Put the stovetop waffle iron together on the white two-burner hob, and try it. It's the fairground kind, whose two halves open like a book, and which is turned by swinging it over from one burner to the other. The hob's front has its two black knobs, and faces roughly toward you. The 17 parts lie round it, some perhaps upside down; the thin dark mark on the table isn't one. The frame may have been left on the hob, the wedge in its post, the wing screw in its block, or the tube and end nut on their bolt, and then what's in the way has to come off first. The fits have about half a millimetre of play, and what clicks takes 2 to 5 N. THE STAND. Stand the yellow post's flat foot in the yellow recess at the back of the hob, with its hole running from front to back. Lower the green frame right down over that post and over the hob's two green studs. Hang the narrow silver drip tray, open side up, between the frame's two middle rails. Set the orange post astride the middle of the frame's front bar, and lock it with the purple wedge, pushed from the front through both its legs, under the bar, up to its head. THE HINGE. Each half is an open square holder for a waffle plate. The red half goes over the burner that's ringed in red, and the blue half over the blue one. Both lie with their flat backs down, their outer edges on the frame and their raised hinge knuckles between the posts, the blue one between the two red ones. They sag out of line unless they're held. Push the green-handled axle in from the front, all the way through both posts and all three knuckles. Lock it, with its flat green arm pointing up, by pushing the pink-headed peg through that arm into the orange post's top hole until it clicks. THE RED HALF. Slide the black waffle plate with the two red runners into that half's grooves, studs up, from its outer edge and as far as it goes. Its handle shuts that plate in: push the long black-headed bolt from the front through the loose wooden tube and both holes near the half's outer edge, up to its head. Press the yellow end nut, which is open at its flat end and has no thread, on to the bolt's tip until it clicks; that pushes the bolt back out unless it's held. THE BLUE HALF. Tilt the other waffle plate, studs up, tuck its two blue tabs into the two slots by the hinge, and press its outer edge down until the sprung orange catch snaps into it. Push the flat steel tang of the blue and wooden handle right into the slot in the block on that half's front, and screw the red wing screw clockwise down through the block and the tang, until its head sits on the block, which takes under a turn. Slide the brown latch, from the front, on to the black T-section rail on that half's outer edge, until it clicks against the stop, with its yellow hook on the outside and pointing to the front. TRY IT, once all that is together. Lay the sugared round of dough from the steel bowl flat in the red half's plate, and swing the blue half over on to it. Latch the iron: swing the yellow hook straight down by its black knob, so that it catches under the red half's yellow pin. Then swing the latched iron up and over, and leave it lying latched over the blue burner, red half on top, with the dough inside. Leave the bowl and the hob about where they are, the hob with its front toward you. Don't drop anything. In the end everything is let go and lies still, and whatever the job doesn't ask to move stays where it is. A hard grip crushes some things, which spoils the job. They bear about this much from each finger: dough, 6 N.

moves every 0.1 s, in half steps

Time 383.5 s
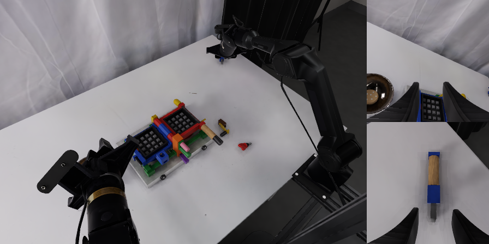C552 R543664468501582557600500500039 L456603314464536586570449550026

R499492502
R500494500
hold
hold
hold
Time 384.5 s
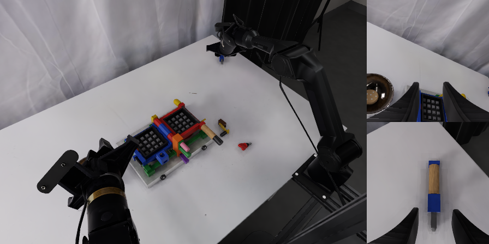C552 R543663471500581559600501500039 L456603314464536586570449550026

R498538513
R496534512
R496528505497498500500
R498528503
R499530504
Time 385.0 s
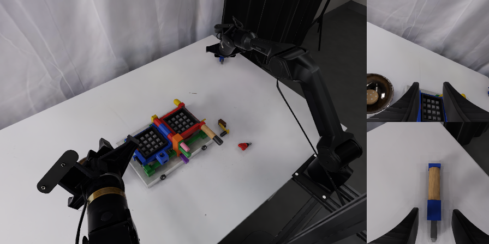C552 R543666473499580559600500500039 L456603314464536586570449550026

R498534506
R497534508
R496528505
R497522500
R498518496
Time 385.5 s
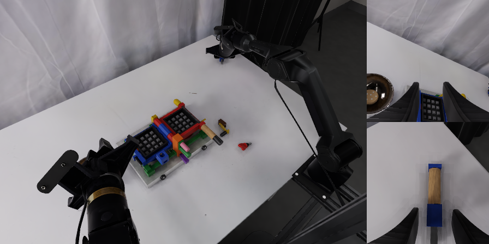C552 R543669475499580559600500501039 L456603314464536586570449550026

R498518496
R498518496
R498518496
R500516497
R498510499
hold
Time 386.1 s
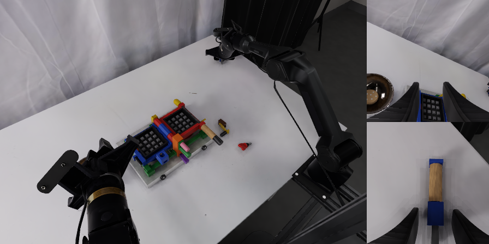C552 R543671475499581558600500501039 L456603314464536586570449550026

hold
hold
hold
hold
R501500498500500500468
R501500498500500500468
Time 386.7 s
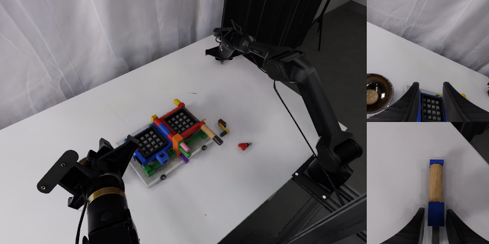C552 R543671475499581558600501501021 L456603314464536586570449550026

R501500498500500500482
R501500498500500500490
R501500498500500500490
R501500498500500500490
R501484498
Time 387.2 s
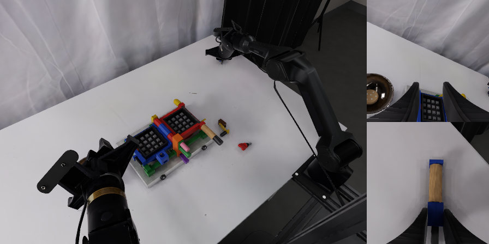C552 R543671475499581558600501501018 L456603314464536586570449550026

R501466498
R501454498
R500442500
R498446503
R496460505
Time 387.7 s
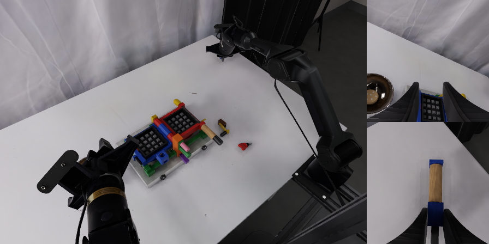C552 R543666474499582557600500501018 L456603314464536586570449550026

R498474503
R498480503
R498480503
R498480503
R498482503
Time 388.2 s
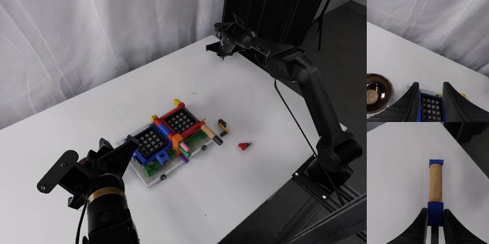C552 R543665474499582557600500501018 L456603314464536586570449550026

R499486502
R499492502
hold
hold
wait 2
R487490498506490495490 L490482520504502511506
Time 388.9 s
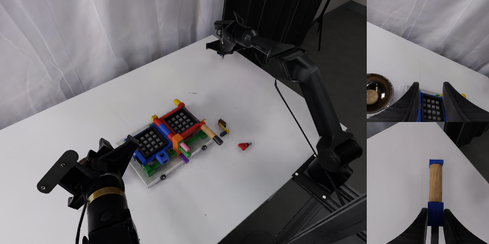C552 R543663474499581558600501501018 L456603314464536586570449550027

R475478496511480488490 L480464540508504523506
R465466494518470483490 L476448562512510534500
R456458495522464481490 L478438576513514540500
R461466496519470484490 L486448562510512533500
R462464494518468483490 L495454566510516533500
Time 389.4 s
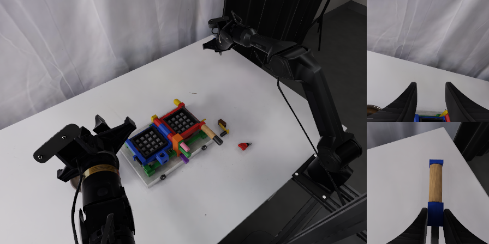C552 R538657474495576565598491518018 L453596325464524590581461543031

R462462491519466482490 L502456574510522533500
R469470492516472485490 L503464562510518527500
R464466491518470483490 L515468566509524524500
R457462488520466480490 L522472574508530526500
R449456482524460478490 L533480582507536528500
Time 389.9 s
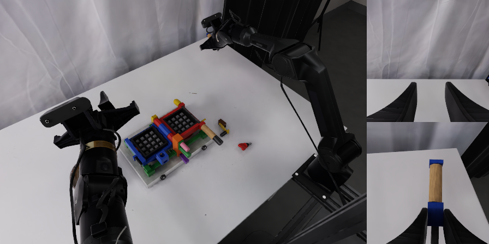C552 R532650472490570571591477535018 L454590338474514596593476528031

R442452477525458476490 L542490584506542529500
R442452474527456478490 L550504577504544525500
R444454471526456475490 L553514572502546521500
R444456468525456476490 L558526563497546518500
R444456465525458476490 L558534556494546515500
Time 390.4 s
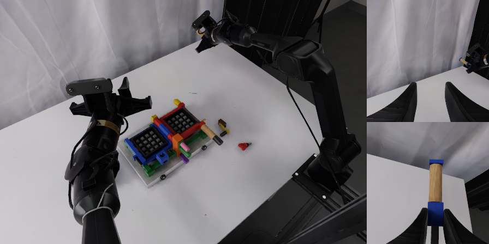C552 R522640467479560577573457553018 L464593352502512599600493499031

R443458460527458478490 L560544547490548513500
R442458457527458478490 L558552539489548512500
R442460454527456478490 L558560529487548508500
R442462451527456478490 L557566520485546506500
R442464447527456478490 L554570511482546504500
